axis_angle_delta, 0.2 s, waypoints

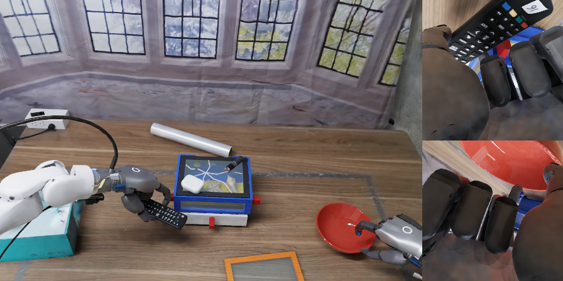R 458 -392 88, 40 29 -87, -85 -23 -47, 31, tips -49 -140 236, -45 -181 236, -17 -140 136, 2 -141 135, 18 -144 125. L 510 152 136, -7 -16 -98, 89 -46 1, 41, tips -62 140 229, -63 193 229, -28 144 137, -6 148 132, 11 152 128. Camera -40 31 918, 72 -2 -69, 0 -100 3

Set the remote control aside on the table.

right position: 0.0 0.0 0.0; gripper: 3.4; thumb: 0.0 0.0 0.0; index: 0.0 0.0 0.0
left position: -1.1 1.6 -1.5; rotation: -0.14 -0.13 -0.98 0.5; gripper: 0.0; thumb: 0.0 0.0 0.0; index: 0.0 0.0 0.0
